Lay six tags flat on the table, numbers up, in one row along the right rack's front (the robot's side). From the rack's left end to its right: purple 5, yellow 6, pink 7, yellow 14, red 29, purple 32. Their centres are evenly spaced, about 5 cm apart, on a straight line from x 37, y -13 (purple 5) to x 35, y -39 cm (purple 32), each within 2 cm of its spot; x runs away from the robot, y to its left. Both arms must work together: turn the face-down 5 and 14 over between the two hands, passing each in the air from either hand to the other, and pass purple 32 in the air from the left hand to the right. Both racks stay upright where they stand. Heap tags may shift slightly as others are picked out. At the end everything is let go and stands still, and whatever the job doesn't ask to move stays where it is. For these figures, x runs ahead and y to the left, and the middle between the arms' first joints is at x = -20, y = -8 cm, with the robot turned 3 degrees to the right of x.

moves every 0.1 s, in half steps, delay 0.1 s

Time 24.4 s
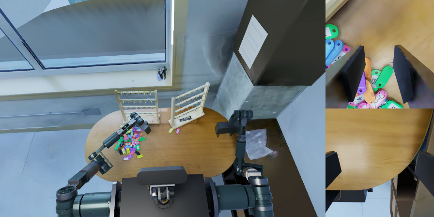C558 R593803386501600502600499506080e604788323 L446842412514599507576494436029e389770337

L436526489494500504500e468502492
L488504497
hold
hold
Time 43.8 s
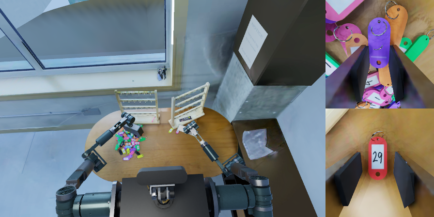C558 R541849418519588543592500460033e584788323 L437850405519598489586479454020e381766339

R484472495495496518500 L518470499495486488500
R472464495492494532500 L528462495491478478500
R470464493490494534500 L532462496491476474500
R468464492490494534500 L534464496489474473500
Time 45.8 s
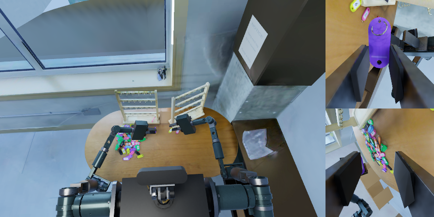C558 R502816408413549505543581460033e581790320 L476814400591538516531412537020e384792307

R458470490490494534500 L542470492489476473500
R458468490490494536500 L542470494489474473500
R466474492490496534500 L534476494489476473500
R474480493490496532500 L526482493489480475500e516514453
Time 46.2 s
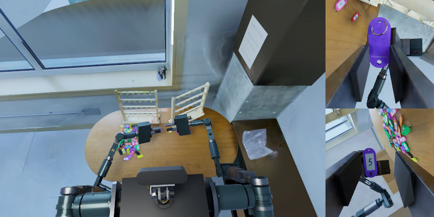C558 R494810405403525499523586455033e575788322 L484807399593522531505412547020e392797295

R488490497495496516500 L514494495493488488500e497506478
L504502494
hold
hold
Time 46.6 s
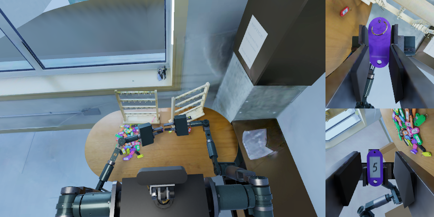C558 R491808405401515496515587452033e572787323 L487805399592515537494414550020e394799290

hold
R494500502500500502507
R486500501500500502507
R484498501
R484496501502498502500 Le480498509
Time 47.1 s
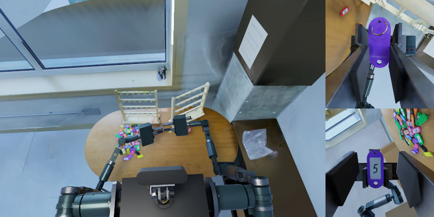C558 R490808405401514496515587452040e571786324 L487805399592515537494414550020e394799290

R484498501 Le476498509
R482502501
R484502499500500500491
R488500499500500500491e508502500
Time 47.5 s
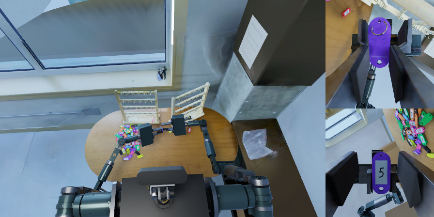C558 R486808405401513495514587453038e570785325 L487806399591516537494414551020e391799291

R494500500500500500479e510502500
R500502498500500498481 Le486498507
R500500500500500500493 Le488498505
R500500500500500500495
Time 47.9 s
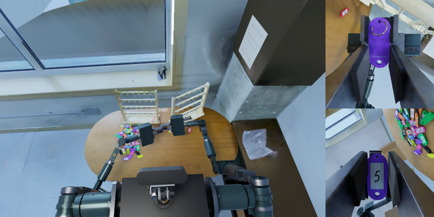C558 R485808405401514495514587453020e570785325 L487805399591515538493414550020e390798291

R500500500500500500495
R500500500500500500495
R500500500500500500505 L500500500500500500514
L500500502500500498509
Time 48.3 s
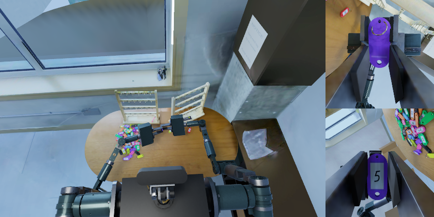C558 R485808405401514495514587453020e570785325 L487805399591515538494414550024e390798291

hold
hold
hold
hold
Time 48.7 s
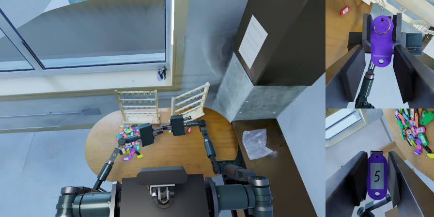C558 R485808405401514495514587453020e571785325 L487805399592515537493414551029e389798291

hold
R510494502 L490492498
R518488505 L482488495
R526482507502500496500 L474482495500500504500
R532480508502500492500 L468480494496498506500
R530482505507502480500 L472482493487492515506
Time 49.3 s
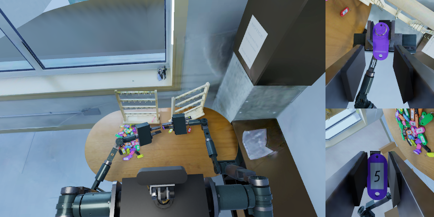C558 R489805406401515495516587454020e573786325 L483802398591516538494414551029e387798291

R526486505512502467500 L476486491481486525506
R524490503514502463500 L481484489479486525500
R524486505516502465500 L480484491479486525500
R524484505514502465500 L480482491479486527500
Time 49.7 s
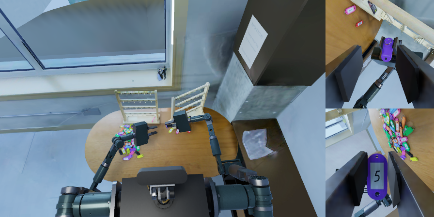C558 R495802407408538499536585460020e579787325 L477800396582539542504423563034e386798291

R524484507514502463500 L480484491479486527500
R524484507514500463500 L480478493479484525500
R524484505514500465500 L480480493479486527500
R524484505516502465500 L482478493481486527500e509476569
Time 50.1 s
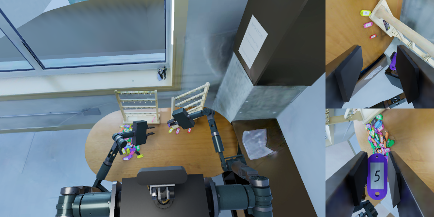C558 R500799408422562505557575467020e584784330 L472798394567562542510437577034e391797298

R524484507514502463500 L482478495481486527500e504470574
R524484507514500463500 L480480493479486527500
R524480507516500465500 L478482495479486527500
R524482505514502465500 L482478495481486525500
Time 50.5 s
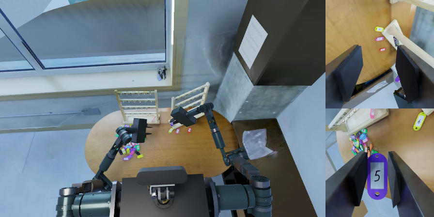C558 R505796409442580513576559474020e586779336 L467794392547581536512454588034e394790313

R524482507514502465500 L480478495479486527500e512450575
R522480507514502465500 L480480493479486527500e506444576
R522482505514502463500 L478480495481486527500
R510488502509500478500 L490488498489492515500
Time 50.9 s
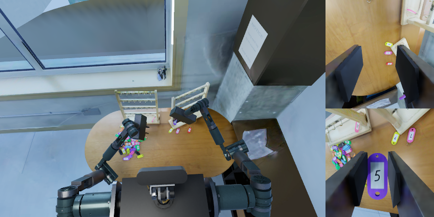C558 R511793411466591523589538477020e586773342 L462791390526593525510471595034e398781326

R500494502 L502492502
hold
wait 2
L480532495496498502500e483512487
L427606478490490509500e436542453
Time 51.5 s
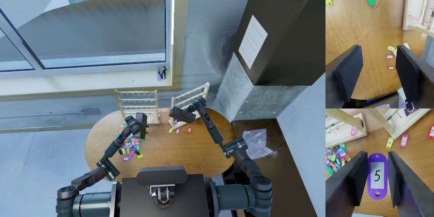C558 R512792411472593525592534478020e585770344 L461790390522595523509474596034e398779328

L365688443481484519500e386566408
L323730401477484527500e354566375
L312722371474488531500e351544362
L340670368477492527500e378518382
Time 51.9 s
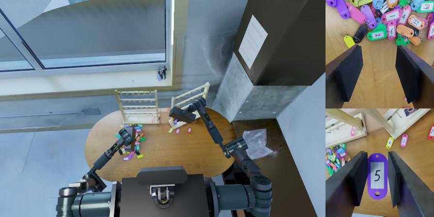C558 R512792411472593525592534478020e585770344 L432828376505599512501488599034e378789311

L393604405485496517500e420504420
L456540458494500508500e468500464
L493508490
L500500500
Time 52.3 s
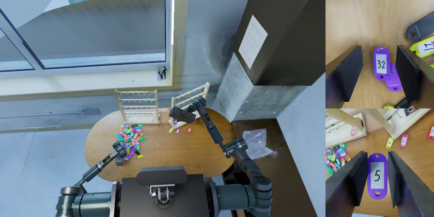C558 R512792411472593525592534478020e585770344 L413847360494600503499497600034e362791296

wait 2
R494504500e498500500
R478516499498498500500e492496502
R458532498494496500500e484492505
R440546495494496500500e476486509
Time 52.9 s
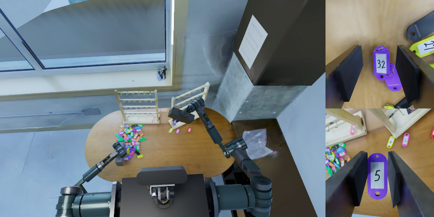C558 R509795411472593524592533479020e584770345 L414847360494600503499497600034e362791296

R428560492494496496500e470484509
R426574488494494494500e463480510
R425584486494494492500e459476510
R434594489496496490500e455472512
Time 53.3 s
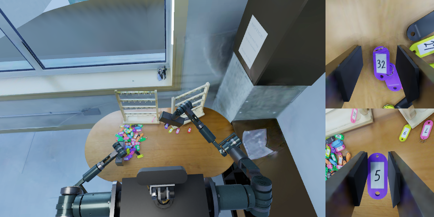C558 R494809410474595519593530480020e577766347 L414847360494600503499497600034e362791296

R446596491501498488500e455470510
R466596498503500484500e455470510
R482592507507502482500e454466508
R497584518509502482500e458466506
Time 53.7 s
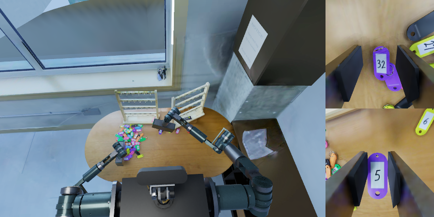C558 R484830409483597520596521481020e568760349 L414847360494600503499497600034e362791296

R511572529511502485500e462468506
R522556537515504487500e468472504
R528540541515504487500e472476503
R528528541513502489500e472478501
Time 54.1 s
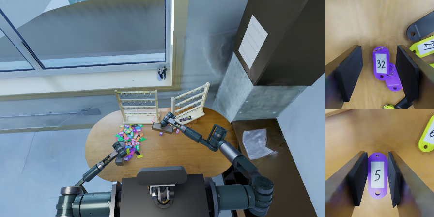C558 R487844416494596529597512480020e561754350 L414847360494600503499497600034e362791296

R520516531510502493500e480484501
R513508519506502494500e490490500
R506502508e494496500
hold
